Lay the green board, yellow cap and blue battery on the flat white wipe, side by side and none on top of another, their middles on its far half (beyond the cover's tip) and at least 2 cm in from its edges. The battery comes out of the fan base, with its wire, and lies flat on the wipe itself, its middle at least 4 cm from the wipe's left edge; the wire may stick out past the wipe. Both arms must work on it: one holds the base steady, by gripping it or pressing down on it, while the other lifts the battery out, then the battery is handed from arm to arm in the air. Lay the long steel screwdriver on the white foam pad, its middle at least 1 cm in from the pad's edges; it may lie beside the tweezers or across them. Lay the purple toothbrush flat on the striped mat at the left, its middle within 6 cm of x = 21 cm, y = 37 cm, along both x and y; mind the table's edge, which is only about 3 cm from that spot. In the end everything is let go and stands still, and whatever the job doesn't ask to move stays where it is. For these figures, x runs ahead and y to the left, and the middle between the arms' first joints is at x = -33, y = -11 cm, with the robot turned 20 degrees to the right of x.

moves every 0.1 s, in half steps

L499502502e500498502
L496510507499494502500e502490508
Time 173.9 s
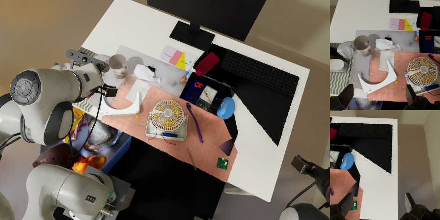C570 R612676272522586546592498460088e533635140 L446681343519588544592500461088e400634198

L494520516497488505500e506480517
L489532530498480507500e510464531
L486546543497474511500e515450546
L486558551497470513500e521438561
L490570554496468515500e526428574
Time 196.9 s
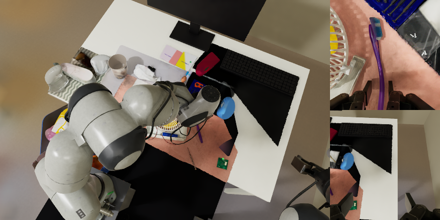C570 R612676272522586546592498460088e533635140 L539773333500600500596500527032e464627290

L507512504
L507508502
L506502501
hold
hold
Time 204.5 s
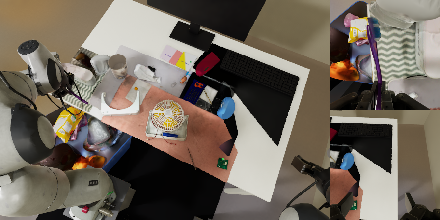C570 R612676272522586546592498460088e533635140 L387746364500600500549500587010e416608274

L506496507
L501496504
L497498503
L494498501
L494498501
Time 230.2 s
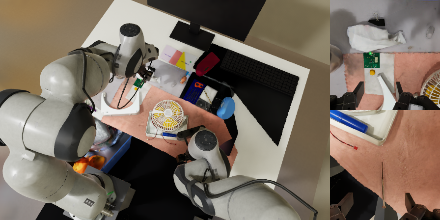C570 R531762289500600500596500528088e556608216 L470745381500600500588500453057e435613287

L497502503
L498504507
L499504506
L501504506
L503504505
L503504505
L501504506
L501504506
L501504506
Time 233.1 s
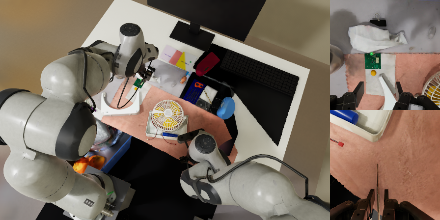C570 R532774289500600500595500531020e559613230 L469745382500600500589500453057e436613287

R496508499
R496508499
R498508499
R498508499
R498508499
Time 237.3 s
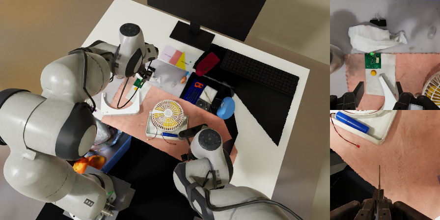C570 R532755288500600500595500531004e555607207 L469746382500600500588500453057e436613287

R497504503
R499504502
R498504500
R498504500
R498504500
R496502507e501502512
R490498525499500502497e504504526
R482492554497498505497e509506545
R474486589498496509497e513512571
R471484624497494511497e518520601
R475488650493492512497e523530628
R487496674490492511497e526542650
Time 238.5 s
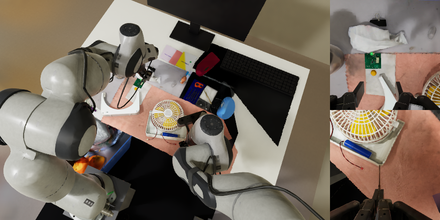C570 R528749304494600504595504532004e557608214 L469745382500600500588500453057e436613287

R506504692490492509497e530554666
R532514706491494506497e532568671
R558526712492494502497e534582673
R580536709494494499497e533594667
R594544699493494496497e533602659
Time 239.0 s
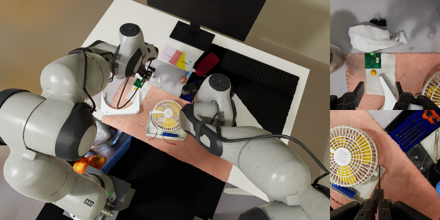C570 R535748338490599503593508535004e561617237 L469745382500600500588500453057e436613287

R605550684494496491497e529610645
R611552668493496489496e526612632
R612554648493496487497e524610616
R609552626494496485497e520606600
R599548603494496485497e516596583
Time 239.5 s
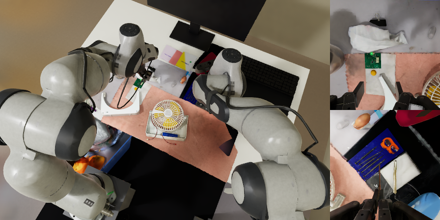C570 R553755364495600502593504537004e564632256 L469745382500600500588500453057e436613287

R581540579495496487497e514582565
R561530555493496489497e510564549
R542520535494498491497e506546534
R530514522494498493497
R526510512496498493497
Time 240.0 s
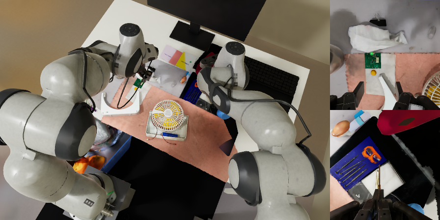C570 R559758372497600502593502538004e566640262 L469745382500600500588500453057e436613287

R525510508496498493497
R526512506496498493496
R526512506496500493497
R522512507497500495497
R514510507
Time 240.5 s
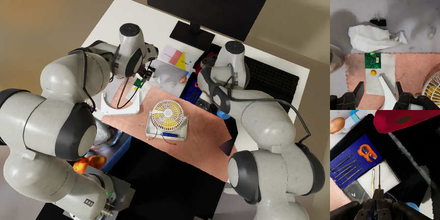C570 R561759372499600500592500539004e566641263 L469745382500600500588500453057e436613287

R508506506
R503502503
hold
hold
R499496496
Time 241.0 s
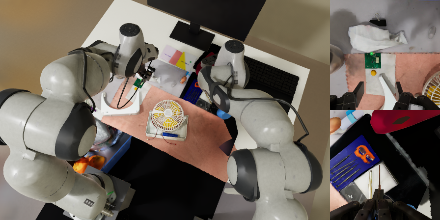C570 R562760373500600500592500539004e566642264 L469745382500600500588500453057e436613287

R499498496
R499498496
R499498496
R497498497
R497498497
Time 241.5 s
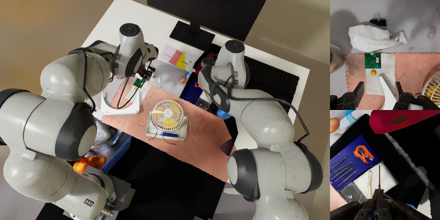C570 R562760373500600500592500538004e566642264 L469745382500600500588500453057e436613287

R497498497
R499498496
R499498496
R498528500 L499502488498488500460
R497558505498496500496 L498502476497474503460
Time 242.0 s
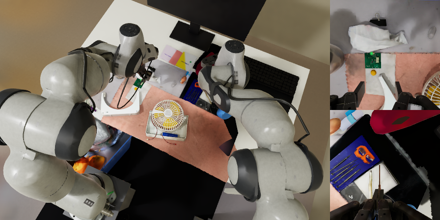C570 R562760373500600500592500539004e566643264 L469746381500600500589500455046e435613287

R496576509 L498502467497468503460
R495580514 L499502455495458503462
R496572519 L499500447493452504479
R498546525504496501497 L500500440493446504486
R498526525506496499496 L501500436493442504500
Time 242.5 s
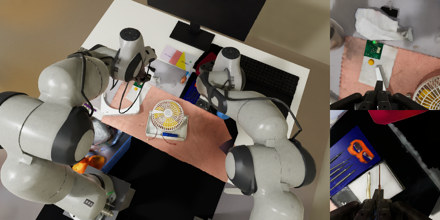C570 R561771371500600497592501539004e566648267 L468747375499600498598501480000e435612284

R500510525506496499496 L500500434493442504500
R497506523506498501496 L500500432491440504500
R497506521 L500500434491440504500
R498506519 L503502436491440504500
R497508515504498499514 L503504436491442504500
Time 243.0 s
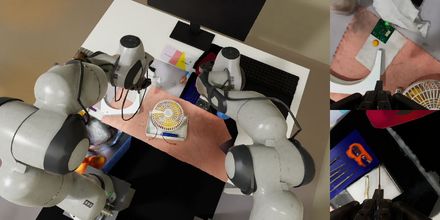C570 R561771373500600499592500540004e566648268 L468748364499600493599502516000e433610280

R498508511502498500512 L503504436491442506500
R498482507500498500512 L505506437491442506500
R499454502 L505506437491440504500
R498424499500498500540 L508506440493444504500
R495402489498498500540 L507506443493446504500
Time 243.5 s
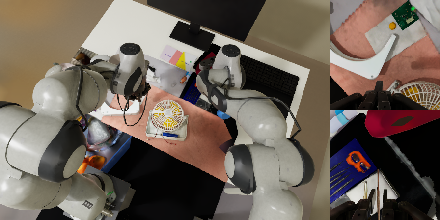C570 R561768377500600502592499539023e566648268 L469751354499599488587507549000e433609278

R495404481496498499540 L508502455495456503500
R493394471494498499540 L510504458495458503500
R491392465494498499540 L513506460495456503500
R491406465494498501532 L514506464497460503500
R489404462496498501520 L515508461497458503500
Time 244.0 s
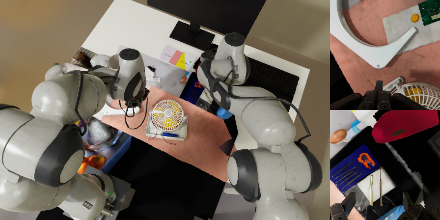C570 R561752377501600502592499540084e566642264 L469753347500599484572511569000e432609276

R486404458494498501507 L518510463497458503500
R485414456 L517508467499462502500
R488436458494500501500 L518512465499456502500
R491460461 L521516460497450503500
R493480463 L517512469499462502500
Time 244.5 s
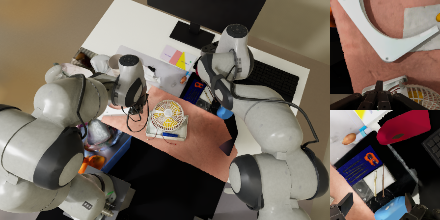C570 R559741376501600502591498541088e565637260 L471756341503598482552514584000e432609275

R493490463494500501500 L517512469499462502500
R495492462494500501500 L520512472499462502500
R495490464494502501500 L521512474499462502500
R496488466 L518508479498472500500
R495490472 L517508484498476500500
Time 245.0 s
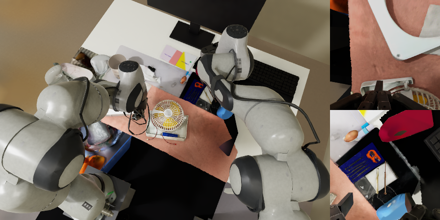C570 R559740374500600500591499541088e565636259 L472758336505598481535516592000e433609275

R499492480 L517508486500478500500
R502498489 L518510487500476502500
R501502498 L519512485499474502500
R500506502 L519512485499474502500
R499506506 L518510487499480502500
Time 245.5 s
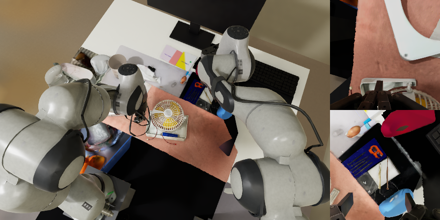C570 R559739371500600499592500540088e565634257 L474760334507598481524517596000e433609275

R500504508 L515508492500486502500
R500504508 L514506497500490502500
R500502508 L512506499500492502500
R498502509 L512504499500494500500
R498502509 L512504499
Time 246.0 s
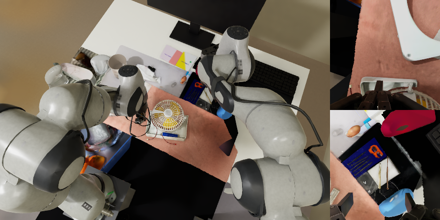C570 R559739371500600499592500540088e565634257 L474760333507598481519517597000e433609275

R498502509 L510504500
R500502508 L506504501
R500502508 L502506501
R500502508 L499506502
R500502508 L497506503
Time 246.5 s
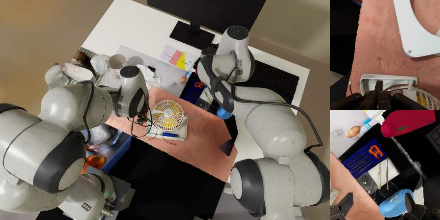C570 R559739371500600499592500540088e565634257 L476760333508598481518517597000e434609274

R499504506 L497504503
R499504506 L499502502
R499504506
R499502504
hold
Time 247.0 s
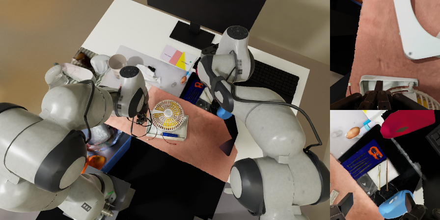C570 R559739372500600500592500540088e565634258 L475761333508598481518517597000e434609275

hold
hold
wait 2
R493502496e500498498
R474506486500506502500e494492493
R443516471500512502500e484482485
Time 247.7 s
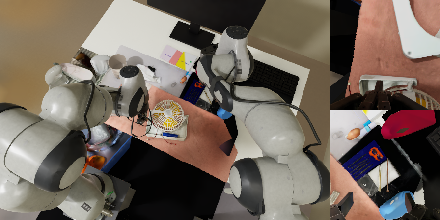C570 R557740372500600500592500539088e564634258 L476761333508598481518517597000e434609275

R411528448500520502500e473472476
R382538420500526500500e466460461
R366542389500532500500e460446446
R361538361500536498500e458434430
R369532336500538498500e459424417
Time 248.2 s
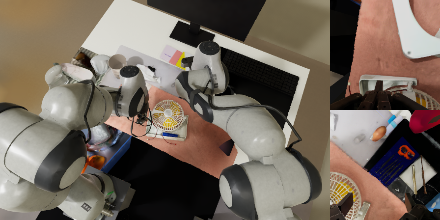C570 R532750362498600500598502521088e557632255 L476761333508598481518517597000e434609275

R382528321500540498500e465420408
R398526311499538496500e470420402
R417524310501538496500e476426403
R437520318501534498500e483432405
R458514335503530497500e491438412
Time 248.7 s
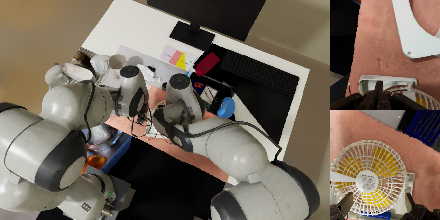C570 R509758335499600499600501497088e550624245 L476761333508598481518517597000e434609275

R480506361501524498500e498448422
R497498394501516498500e503458436
R510490430503510497500e506466449
R515486453504506499500
R516484465
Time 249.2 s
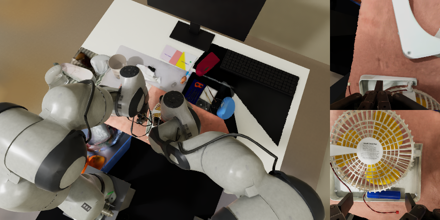C570 R506760322499600499599501488088e548620240 L476761333508598481518517597000e434609275

R515484470
R515484470
R516484471
R516486471
R514490474
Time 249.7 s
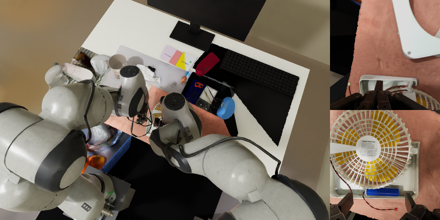C570 R506758321499600500599501487088e549618237 L476761333508598481518517597000e434609275

R509496479
R505502488
R501506496
R499508502
R498506507
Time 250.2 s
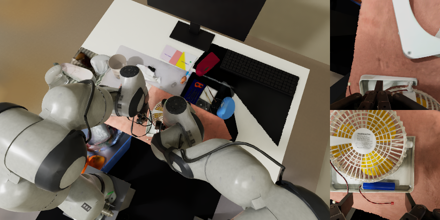C570 R508758318500600500599500487088e550617235 L476761333508598481518517597000e434609275

R498506507
R496506507
R496506507
R496506507
R496506507
R498506507
R498506507
R491532504 L508506500
R488552503 L515510501
R485564499500502498500 L521512501
